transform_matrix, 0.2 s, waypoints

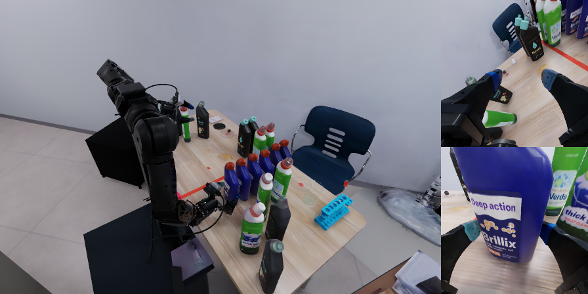R 266 -139 76, 99 14 -1, 14 -99 0, 85. L 289 220 274, 89 -30 -33, -43 -78 -45, 61. Camera -120 -639 784, 44 66 -60, 83 -55 0
right matrix: 0.013 0.138 0.990 0.266 0.003 -0.990 0.138 -0.139 1.000 0.002 -0.014 0.076; gripper: 0.085
left matrix: 0.125 -0.430 0.894 0.289 -0.548 -0.781 -0.299 0.220 0.827 -0.453 -0.334 0.274; gripper: 0.061

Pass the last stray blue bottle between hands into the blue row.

right matrix: 0.021 0.131 0.991 0.266 0.005 -0.991 0.131 -0.141 1.000 0.002 -0.022 0.067; gripper: 0.044
left matrix: 0.125 -0.430 0.894 0.289 -0.548 -0.781 -0.299 0.220 0.827 -0.453 -0.333 0.274; gripper: 0.062
